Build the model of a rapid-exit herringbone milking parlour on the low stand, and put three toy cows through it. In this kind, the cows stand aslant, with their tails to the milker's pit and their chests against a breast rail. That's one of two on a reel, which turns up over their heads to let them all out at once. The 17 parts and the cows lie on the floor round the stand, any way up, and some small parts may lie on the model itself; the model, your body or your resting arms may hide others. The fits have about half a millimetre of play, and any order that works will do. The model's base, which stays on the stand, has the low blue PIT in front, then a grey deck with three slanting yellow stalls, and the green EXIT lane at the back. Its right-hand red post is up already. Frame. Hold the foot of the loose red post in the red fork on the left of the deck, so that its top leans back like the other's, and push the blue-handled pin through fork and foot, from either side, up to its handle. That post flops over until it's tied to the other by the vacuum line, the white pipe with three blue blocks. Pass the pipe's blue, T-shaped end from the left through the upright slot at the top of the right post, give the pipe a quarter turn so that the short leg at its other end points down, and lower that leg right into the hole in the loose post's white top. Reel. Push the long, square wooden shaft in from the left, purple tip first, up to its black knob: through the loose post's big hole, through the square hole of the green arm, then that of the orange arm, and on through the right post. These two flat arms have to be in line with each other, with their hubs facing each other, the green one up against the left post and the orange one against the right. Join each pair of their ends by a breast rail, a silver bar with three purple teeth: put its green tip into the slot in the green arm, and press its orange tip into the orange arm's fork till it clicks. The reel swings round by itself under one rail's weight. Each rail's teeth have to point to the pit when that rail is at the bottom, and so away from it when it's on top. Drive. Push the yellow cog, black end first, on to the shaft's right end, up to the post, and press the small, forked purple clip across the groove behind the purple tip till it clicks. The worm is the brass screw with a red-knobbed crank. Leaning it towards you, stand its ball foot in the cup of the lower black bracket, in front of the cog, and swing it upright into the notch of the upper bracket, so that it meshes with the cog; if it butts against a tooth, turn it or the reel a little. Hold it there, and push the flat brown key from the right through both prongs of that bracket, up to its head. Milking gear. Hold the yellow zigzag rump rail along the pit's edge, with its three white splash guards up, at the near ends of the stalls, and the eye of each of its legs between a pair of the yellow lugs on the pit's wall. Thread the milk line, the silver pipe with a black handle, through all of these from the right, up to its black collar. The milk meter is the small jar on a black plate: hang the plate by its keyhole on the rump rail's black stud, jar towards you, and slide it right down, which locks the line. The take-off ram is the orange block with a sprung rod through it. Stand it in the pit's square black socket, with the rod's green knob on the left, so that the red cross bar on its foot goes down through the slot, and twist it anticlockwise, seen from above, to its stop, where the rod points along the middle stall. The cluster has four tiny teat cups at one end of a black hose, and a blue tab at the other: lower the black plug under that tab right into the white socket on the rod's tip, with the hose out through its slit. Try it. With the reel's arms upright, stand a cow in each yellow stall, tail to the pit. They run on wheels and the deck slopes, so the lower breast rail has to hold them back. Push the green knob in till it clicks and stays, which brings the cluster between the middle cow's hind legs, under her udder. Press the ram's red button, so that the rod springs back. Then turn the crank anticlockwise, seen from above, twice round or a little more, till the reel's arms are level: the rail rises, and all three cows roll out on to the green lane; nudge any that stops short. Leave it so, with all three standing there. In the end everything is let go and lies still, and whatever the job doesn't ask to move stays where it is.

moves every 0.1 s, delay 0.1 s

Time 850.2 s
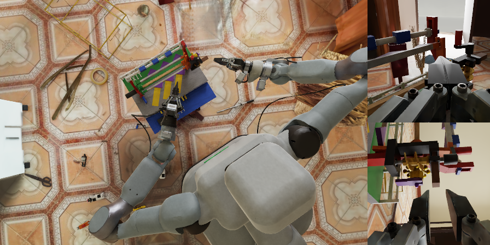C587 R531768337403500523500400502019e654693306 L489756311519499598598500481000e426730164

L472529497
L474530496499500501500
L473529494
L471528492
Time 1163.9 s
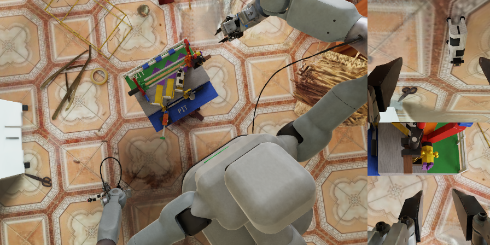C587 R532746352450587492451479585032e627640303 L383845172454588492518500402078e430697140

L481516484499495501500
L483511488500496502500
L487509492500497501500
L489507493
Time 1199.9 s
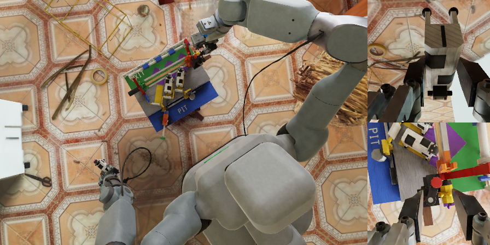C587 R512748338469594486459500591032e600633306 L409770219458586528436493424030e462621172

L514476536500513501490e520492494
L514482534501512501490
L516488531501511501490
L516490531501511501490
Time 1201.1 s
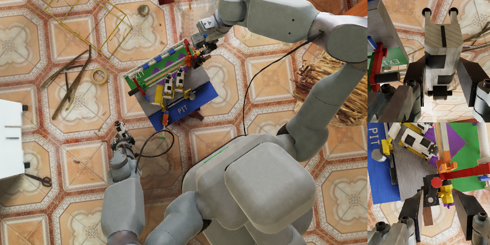C587 R512748338469594486459500591032e600633306 L432759258476586545408494462030e466618177

L520504529500510499490
L520505529500510500490
L520506529500510500490
L520506529501510500490e486508519
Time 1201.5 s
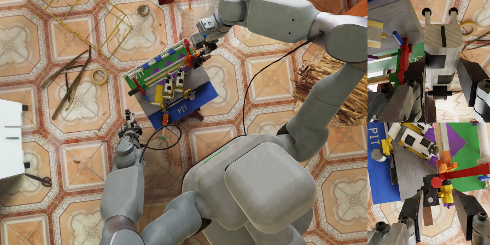C587 R512748338469594486459500591032e600633306 L441762270484586548403496476030e461620184

L519506529501509500490e485509520
L520507528501509499490
L520508528500509499490
L520508528500509499490
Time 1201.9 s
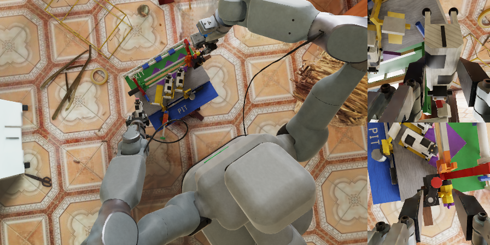C587 R512748338469594486459500591032e600633306 L450764281492586551401497489030e455623193

L521509529500509500490
L519509527501509500490
L511505517501506500490
L509504514500504500490
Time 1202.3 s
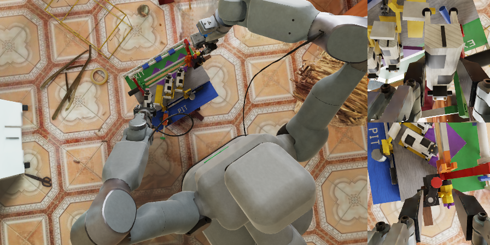C587 R512748338469594486459500591032e600633306 L458768291499586552400498501030e453626204

L511505515500505500490
L511506515500505500490e494508513
L508504512500503500490e494507509
L506503510500502499490
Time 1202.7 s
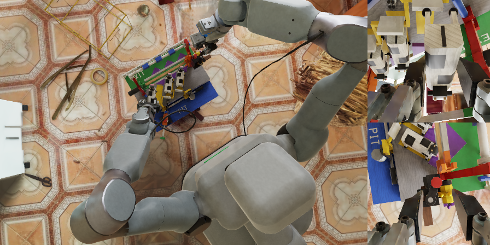C587 R512748338469594486459500591032e600633306 L462770296502586551400498507030e452628209

L504502508500502500490
L504502507500503500490
L504502507
L503502506500502500490
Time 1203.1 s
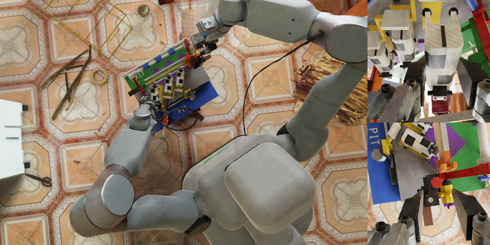C587 R512748338469594486459500591032e600633306 L465771299504586552401499510030e451630212

L504502506
L503502505e495505502
L501501503e495504499
hold
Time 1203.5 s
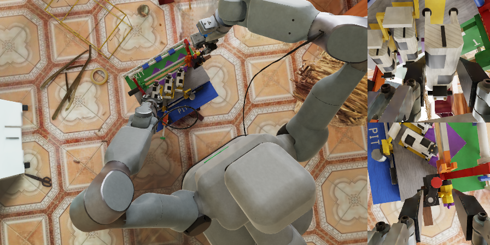C587 R512748338469594486459500591032e600633306 L466772301505586551401499512030e450631213

hold
hold
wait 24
L500511500500501501490
L500522500
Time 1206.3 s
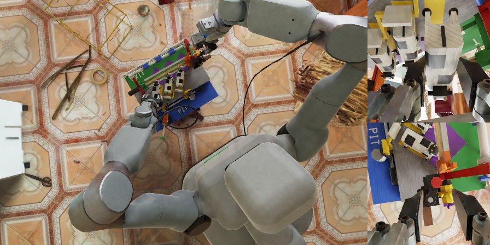C587 R512748338469594486459500591032e600633306 L466772302505585552401498512030e449632214

L500527499497500499490
L499524501496500498490
L499517503497500498490e490514509
L500513502496500498490e491512506
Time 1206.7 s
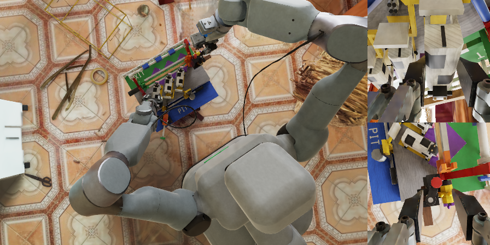C587 R512748338469594486459500591032e600633306 L466782302506587549401500513030e447637220

L499511503496500497490
L499509504496500497490
L498508503496500498490
L500507503497500498490
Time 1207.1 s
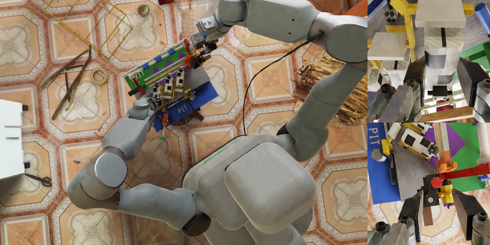C587 R512748338469594486459500591032e600633306 L465786302509589544401504512030e444641222

L500505502
L500505501
L501506501e494508501
L502506500e493508500
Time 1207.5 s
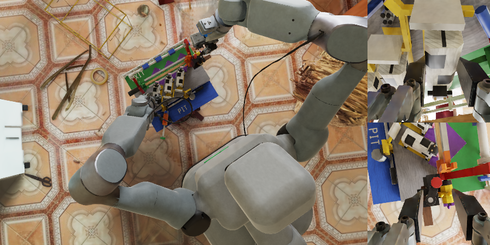C587 R512748338469594486459500591032e600633306 L465789303511590541401506512030e443643224

L501503500
hold
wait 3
L501500500500500500514
L501500500500500500509
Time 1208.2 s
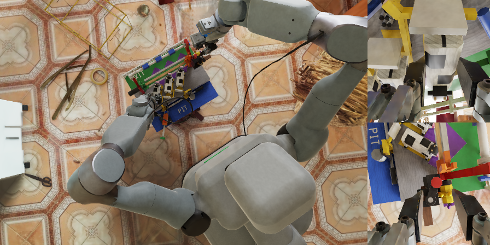C587 R512748338469594486459500591032e600633306 L465790303511590541401506512030e442645224

L501500500500500500507
hold
hold
hold
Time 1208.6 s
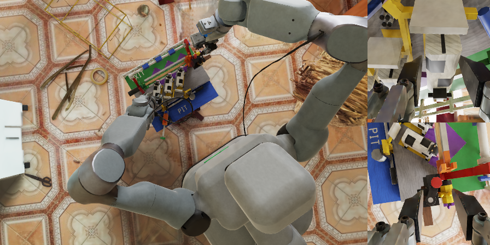C587 R512748338469594486459500591032e600633306 L465790303511590542401506512038e442645224

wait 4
R497506499500500500494
R496511498500500500494
R496513496499500499495
R496510496
